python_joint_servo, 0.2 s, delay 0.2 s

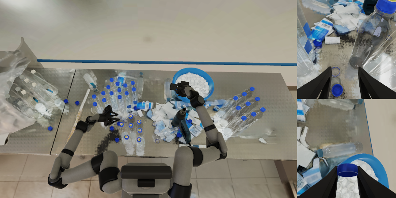R joints -25 49 -12 -110 -11 19 -58, 601 -205 223, 57 42 -71, 81 -17 56, 28. L joints 23 76 24 -129 50 17 -57, 410 201 138, 27 -84 -48, -93 -35 10, 39. Camera -90 3 1229, 51 -1 -86, 1 -100 2
right.servo_j([-0.443, 0.849, -0.216, -1.923, -0.185, 0.335, -1.005])
right.gripper.move(0.028)
left.servo_j([0.395, 1.331, 0.416, -2.246, 0.873, 0.295, -0.996])
left.gripper.move(0.039)

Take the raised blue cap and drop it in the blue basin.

right.servo_j([-0.551, 0.743, -0.281, -1.646, -0.340, 0.252, -1.062])
right.gripper.move(0.017)
left.servo_j([0.464, 1.372, 0.421, -2.230, 0.747, 0.256, -0.958])
left.gripper.move(0.040)
